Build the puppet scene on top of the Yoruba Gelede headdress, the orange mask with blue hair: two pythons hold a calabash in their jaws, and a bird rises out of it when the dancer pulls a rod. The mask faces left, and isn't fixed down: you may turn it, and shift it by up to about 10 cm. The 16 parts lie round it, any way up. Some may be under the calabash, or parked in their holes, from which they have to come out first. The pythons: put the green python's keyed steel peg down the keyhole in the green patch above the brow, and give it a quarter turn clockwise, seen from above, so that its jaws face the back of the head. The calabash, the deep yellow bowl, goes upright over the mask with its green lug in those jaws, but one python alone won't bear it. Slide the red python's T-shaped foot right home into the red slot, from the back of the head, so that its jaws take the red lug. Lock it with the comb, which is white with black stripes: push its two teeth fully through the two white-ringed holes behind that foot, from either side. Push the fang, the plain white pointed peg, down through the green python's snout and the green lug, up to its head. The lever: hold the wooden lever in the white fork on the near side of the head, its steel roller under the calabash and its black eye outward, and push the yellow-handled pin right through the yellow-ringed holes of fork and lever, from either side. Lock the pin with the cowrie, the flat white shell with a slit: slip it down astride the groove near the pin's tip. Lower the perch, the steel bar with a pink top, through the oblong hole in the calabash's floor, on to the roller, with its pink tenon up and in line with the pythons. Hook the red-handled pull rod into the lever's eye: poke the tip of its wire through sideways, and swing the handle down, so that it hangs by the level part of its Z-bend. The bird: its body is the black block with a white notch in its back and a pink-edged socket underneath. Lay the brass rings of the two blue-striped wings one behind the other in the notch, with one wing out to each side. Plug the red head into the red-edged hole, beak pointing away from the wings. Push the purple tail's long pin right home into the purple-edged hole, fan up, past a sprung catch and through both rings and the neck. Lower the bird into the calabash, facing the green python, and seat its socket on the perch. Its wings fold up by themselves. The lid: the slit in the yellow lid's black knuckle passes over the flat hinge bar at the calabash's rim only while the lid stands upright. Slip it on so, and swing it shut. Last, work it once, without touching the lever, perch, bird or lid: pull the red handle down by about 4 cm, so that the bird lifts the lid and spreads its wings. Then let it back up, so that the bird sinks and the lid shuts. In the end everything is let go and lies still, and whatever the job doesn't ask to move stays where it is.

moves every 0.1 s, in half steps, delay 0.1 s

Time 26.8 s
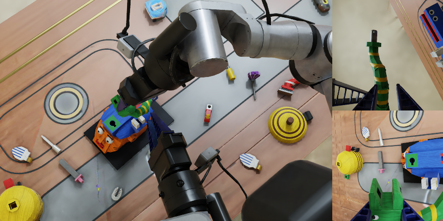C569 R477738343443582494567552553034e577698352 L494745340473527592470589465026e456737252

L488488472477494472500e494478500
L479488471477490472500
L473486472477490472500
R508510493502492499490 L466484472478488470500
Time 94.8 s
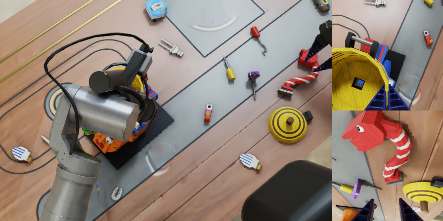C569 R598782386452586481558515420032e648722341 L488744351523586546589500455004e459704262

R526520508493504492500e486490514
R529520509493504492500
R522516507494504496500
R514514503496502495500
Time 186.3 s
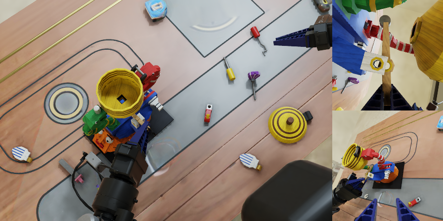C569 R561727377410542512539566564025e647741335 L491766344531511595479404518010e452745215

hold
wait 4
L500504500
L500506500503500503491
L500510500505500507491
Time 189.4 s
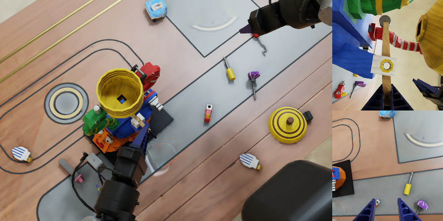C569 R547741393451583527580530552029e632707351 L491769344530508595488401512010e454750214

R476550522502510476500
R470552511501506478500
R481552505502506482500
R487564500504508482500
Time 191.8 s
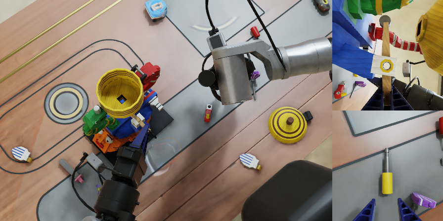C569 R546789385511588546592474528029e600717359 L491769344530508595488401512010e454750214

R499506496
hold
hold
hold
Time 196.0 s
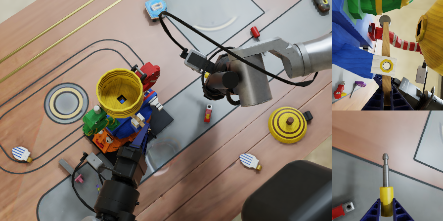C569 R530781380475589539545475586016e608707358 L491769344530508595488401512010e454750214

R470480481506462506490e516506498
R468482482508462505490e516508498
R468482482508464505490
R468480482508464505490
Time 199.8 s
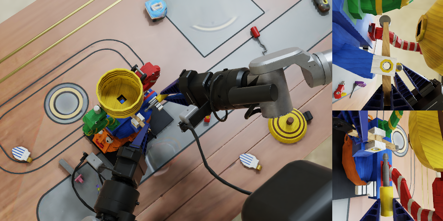C569 R498766360422561511452429552016e618711357 L491769344530508595488401512010e454750214

R497512499
R499510498
R499512498499500503490
R498514494
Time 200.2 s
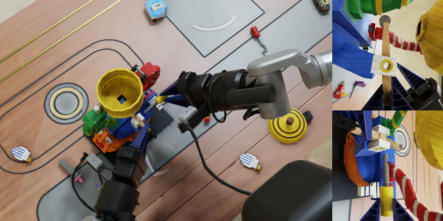C569 R498768360421561511452429552016e617712357 L491769344530508595488401512010e454750214

R498514494
R499508496
R502506499
hold
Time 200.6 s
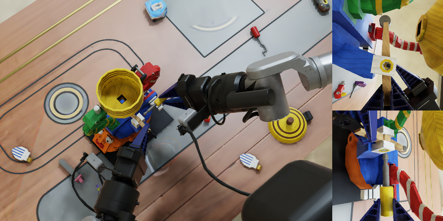C569 R497770359421560510452429552016e617714357 L491769344530508595488401512010e454750214

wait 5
R499500498497500499490
R497500497
R492498495
R490500491
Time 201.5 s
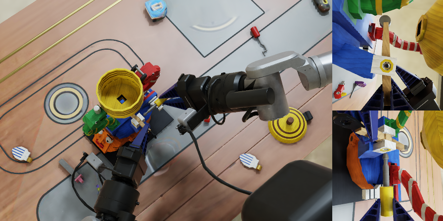C569 R497771359421561510452430553016e617714357 L491769344530508595488401512010e454750214

R488498490
R488496490
R490496491
R492496490
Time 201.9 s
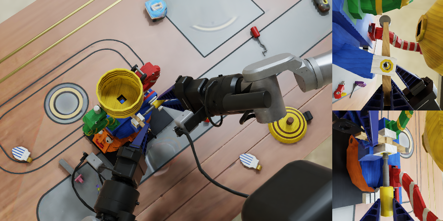C569 R496771359422562510452430553016e615715357 L491769344530508595488401512010e454750214

R494496489
R494496489
R494494489
R494494489
R494496489
R494496489
R494496489
R494494489
R494494489
R495496491
R495496491
R498496494
R502496499
R508498504
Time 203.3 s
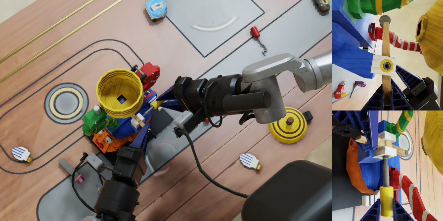C569 R496771358421561510452430553016e615715357 L491769344530508595488401512010e454750214

R509498507
R511500507
R509500507
R506502504
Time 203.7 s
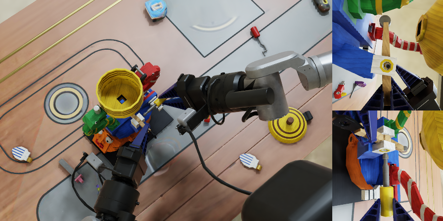C569 R497770359421561509452430553016e617714357 L491769344530508595488401512010e454750214

hold
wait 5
R497500497
R494498496503500501490
R490498491
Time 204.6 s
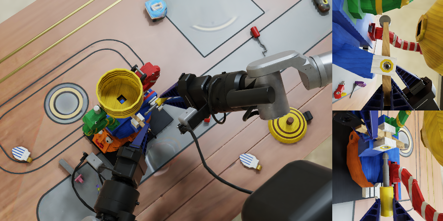C569 R498771360421561510452430553016e617714357 L491769344530508595488401512010e454750214

R488498485
R491498488
R490496489
R487496488
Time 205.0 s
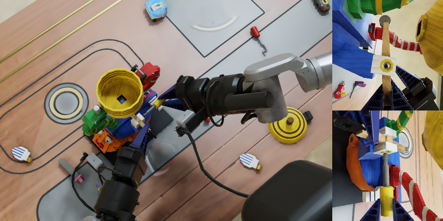C569 R497771359421561510452430552016e616715357 L491769344530508595488401512010e454750214

R490496489
R495496493
R496496495
R496496495
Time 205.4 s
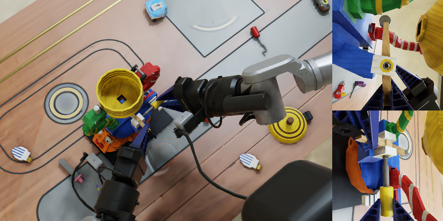C569 R496771358421561510452429552016e615715357 L491769344530508595488401512010e454750214

R496496495
R496496495
R496496495
R499498496
R499498496
R499498496
R499498496
R499498496
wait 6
R499500496488500491490
R499500498478500480490
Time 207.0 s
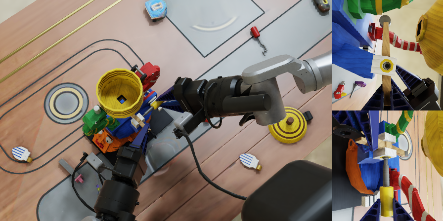C569 R495770357422562509451431553016e615715358 L491769344530508595488401512010e454750214

R497500503497500497490
R495500504519502517490
R498504501525502523490
R501504502525502521490
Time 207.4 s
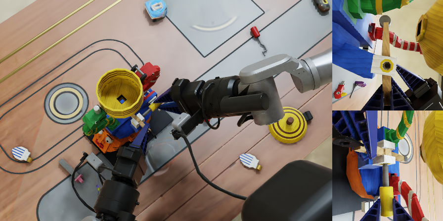C569 R494770356420559510453428551016e613714358 L491769344530508595488401512010e454750214

R501504502503502501490
R503506503481502483490
R501502508477500477490
R498502507476500475490
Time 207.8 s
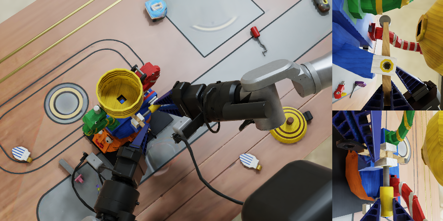C569 R494770355421561509452430553016e613716358 L491769344530508595488401512010e454750214

R498502507496502495490
R498502507519502517490e518536498
R501504502525502523490e530556495
R503504501525502523490
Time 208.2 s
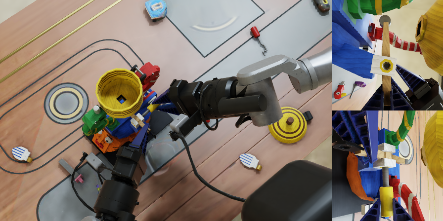C569 R493770355420560510453428551016e612714358 L491769344530508595488401512010e454750214

R503504501503502503490
R503506501481502483490
R499502504476500475490
R499502504476500475490
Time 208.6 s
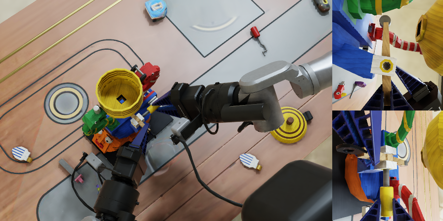C569 R493770355421561509452430553016e612716358 L491769344530508595488401512010e454750214

R498502505497502497490
R498502505519502517490
R501504502525500523490
R503504503525502521490
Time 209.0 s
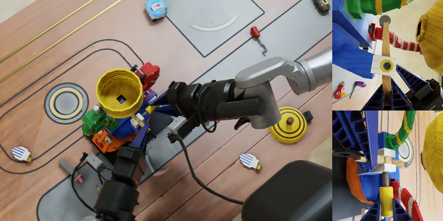C569 R492770354420559510453428551016e611714358 L491769344530508595488401512010e454750214

R503504503503502501490
R501506502481502483490e484476504
R499502504486500486490e486480503
R497502503
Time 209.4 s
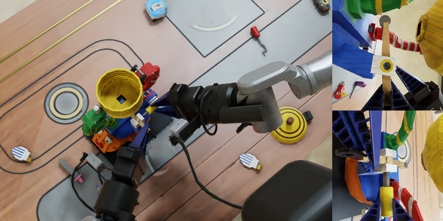C569 R492770354420560511453428551016e611716358 L491769344530508595488401512010e454750214

R499502503
R499504503
hold
hold
R501502504
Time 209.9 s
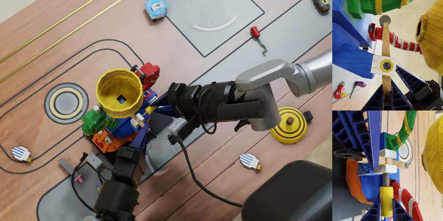C569 R492770354421561510452429552016e610716358 L491769344530508595488401512010e454750214

R501502504
R501502504
R501502504
R501502504
R501502504
R501502504
R501502504
R501502504
R498502501490502491490
R494502496478502480490
R492502495497500497490
R490500495519500517490
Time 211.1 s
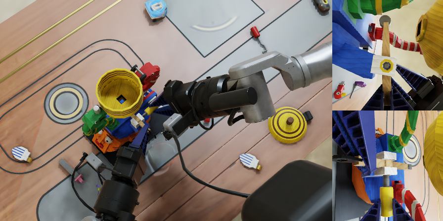C569 R491770354425566506448436557016e608714358 L491769344530508595488401512010e454750214

R491502488523498523490
R490500484523498523490
R489500483502498506490 L504500499
R489502481480498486490 L506500500
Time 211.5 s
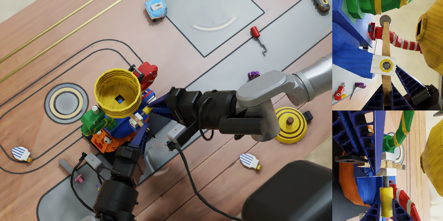C569 R490770354418555516458423547015e609720358 L490769344529508595488401512010e454750214

R489500483483496489490 L506500500
R491500482495496498490 L506500500
R493500481 L506500500
R493500481 L506500500
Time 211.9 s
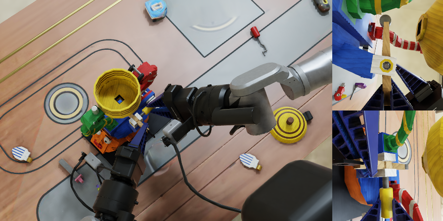C569 R490770354422561513453429552015e607717359 L490769344529508595488401512010e454750214

R493500481 L506500498
R493500481 L506500498
R493500481496494501490 L506500500
R493500481496494501490 L506500500
R493498481 L506500498
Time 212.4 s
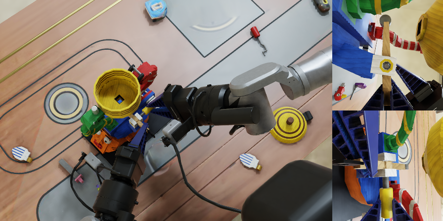C569 R490770354422561512453429552015e607717359 L490769344529508595488401512010e454750214

R493498481 L506500498
R493498481e497512499 L506500500
R493500481e497512499 L506500500
R493500481 L506500498
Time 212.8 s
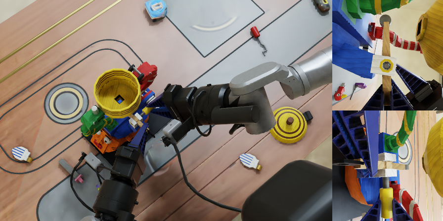C569 R490770354422561512453429552015e607717359 L490769344529508595488401512010e454750214

R493500481 L506500498
R493500481 L506500500
R495500487498498501490 L504500499
R497500492
R499500496500498500490 L502500499
R499500496
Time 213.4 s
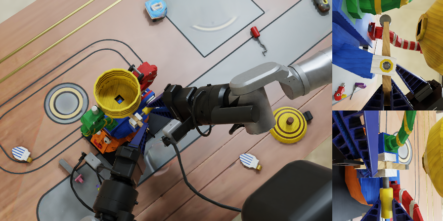C569 R490770354422561512453429552015e607717359 L490769344529508595488401512010e454750214

hold
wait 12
R497500497488496491490
R497502497479494482490
R495500498495496498490
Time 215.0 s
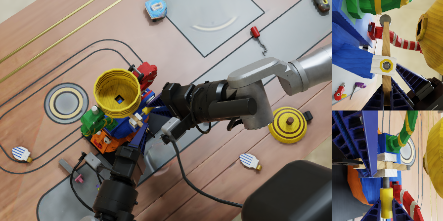C569 R490770354425565507448434555015e607716359 L490769344530508595488401512010e454750214

R494500496515498518490
R495500493524498525490
R497500491523498523490 L506500498
R496502489501500504490 L506500498
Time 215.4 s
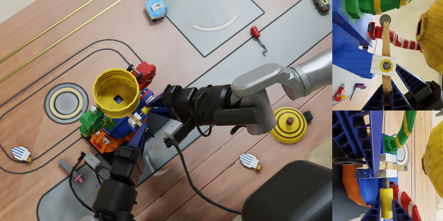C569 R489770354418556513455424547015e608718358 L489769344529508595488401512010e454750214

R496502489481500483490 L506500498
R495500491484498486490 L506500498
R495500491 L506500498
R497500492 L506500498
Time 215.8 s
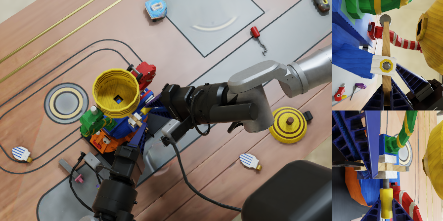C569 R489770354422561510451429551015e607716359 L489769344529508595488401512010e454750214

R497500491 L506500498
R497500491 L506500498
R497500492 L506500498
R497500492 L506500498
R497500492 L506500498
R497500492 L506500498
R497500492 L506500498
R497500491 L506500498
R497500491 L506500498
R497500492 L506500498
R498500494 L504500499
R499500498 L502500499
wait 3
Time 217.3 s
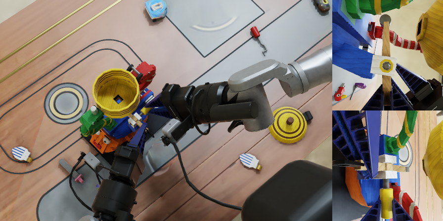C569 R489770354422561510451429551015e606715359 L489769344530508595488401512009e454749214

hold
R497502499491500488490
R497504499482498479490
R495502498499498496490
R495502498517500517490
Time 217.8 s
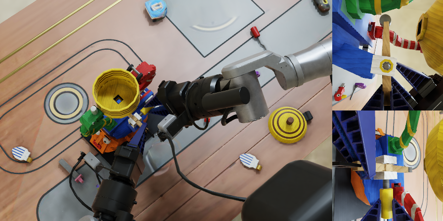C569 R488770354426567506446436555015e604713359 L489769344530508595488401512009e454749214

R496502495523500523490
R498502494523500523490 L506500498
R497504492501498504490 L506500498
R497504491481498483490 L506500498
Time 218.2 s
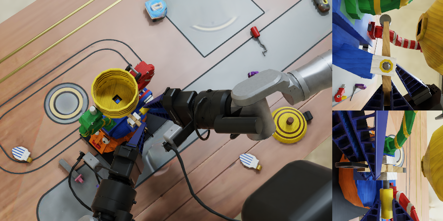C569 R488770354418556515455423545015e607719359 L489769345529508595488401512009e454749214

R495502493484500486490 L506500498
R495502493e494504500 L506500498
R498504494e500512500 L506500498
R498502494 L506500498
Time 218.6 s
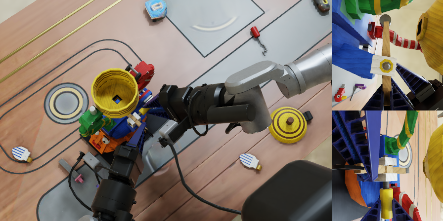C569 R487770353422562511451429550015e605716359 L489769345529508595488401512009e454749214

R498502494 L506500498
R498502494 L506500498
R498502494 L506500498
R498502494 L506500498
R498502494 L506500498
R498502494 L506500498
R498502494 L506500498
R498502494 L506500498
R498502494 L506500498
R495502493 L506500498
R495502493498498501490 L506500498
R493502492497496503490 L506500498
R490502491497494503490 L506500498
R490502489497494503490 L508500497
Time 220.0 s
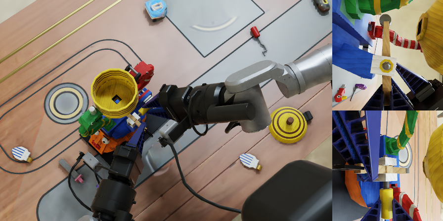C569 R487770353422561510451429550015e605716359 L489769345529508595488401512010e454749214

R489502487497496503490 L510500498
R491502488 L510500498
R491502488 L510500498
R491502488 L512500498
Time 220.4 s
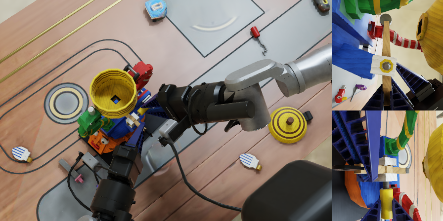C569 R486770353421561509451429550015e605716359 L488769345529508595489401512010e454749214

R491502488 L512500498
R493502488 L512500498
R493502488 L512500498
R493502488 L512500498
R493502488 L512500498
R493502488 L512500498
R493502488 L512500498
R493502488 L512500498
R493502488 L512500498
R493502488 L512500498
R495502493 L508500499500500500491
R499500496500500500490 L502500499
R499500498
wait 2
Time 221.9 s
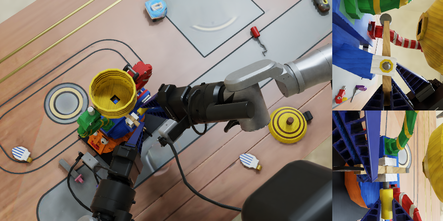C569 R486770353421561509451429550015e605716359 L488769345528509596489401512010e454749214

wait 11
L504500499500502500514
L504500499500502500508
L500500500500500500505
L491500503
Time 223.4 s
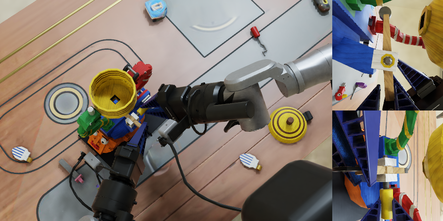C569 R486770353421561509451429550015e605716359 L490769344530508595488401512018e454749214

L491500503
L492500503
L492500503
L488498491
L484498480
L484500485
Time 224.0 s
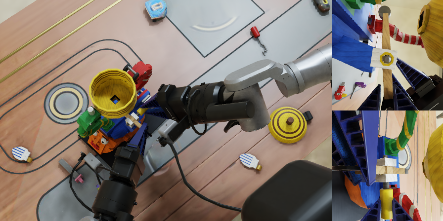C569 R486770353421561509451429550015e605716359 L489769343530508595488401512017e454749213

L486500486
L486498484
L486500484
L487498488
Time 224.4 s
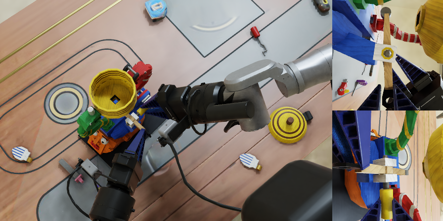C569 R486770353421561509451429550015e605716359 L488769340530508595488401512017e454748210

L487498488
L484498486
L486500486
L488500491
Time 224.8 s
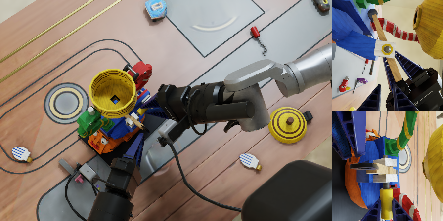C569 R486770353421561509451429550015e605716359 L487769337530508595488401512017e454747207

L491500499
L490498502
L490500502
L490500502
L490500502
L490500502
L490500502
L492500501
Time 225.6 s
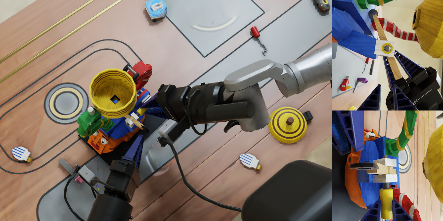C569 R486770353421561509451429550015e605717359 L487769336530508595488401512017e454747206

L494500502
hold
hold
hold
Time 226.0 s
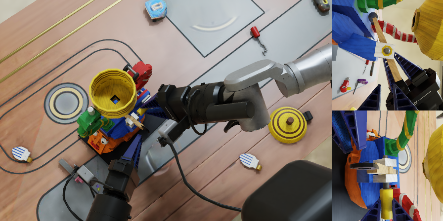C569 R486770353421561509451429550015e605716359 L486769336529508595489401512017e454746206

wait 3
R497502499488496491490
R496504499474492482490
R495504498491496499490
R493502498515500518490
R498502494523500523490
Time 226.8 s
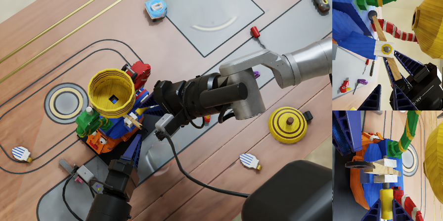C569 R485770353422563503448433552015e604714359 L486768336529508595489401512017e454746206

R501504496523500523490
R500504494503500503490
R500506494481500482490
R499504496486500484490
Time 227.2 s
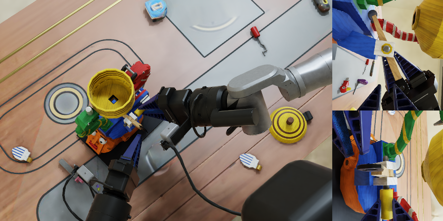C569 R484770352418556507453425547015e606719359 L486768336529508595489401512017e454746206

Re494500500
Re500510500
hold
hold
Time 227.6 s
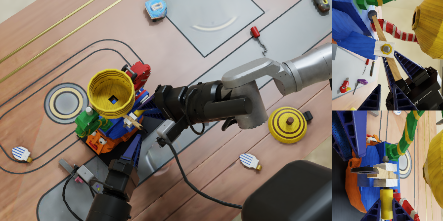C569 R484770352420560505450429550015e604716359 L486768336529508595489401512017e454746206

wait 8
R502504499490500489490
R501504497479502478490
R499502498498502494490
R497502499518500515490
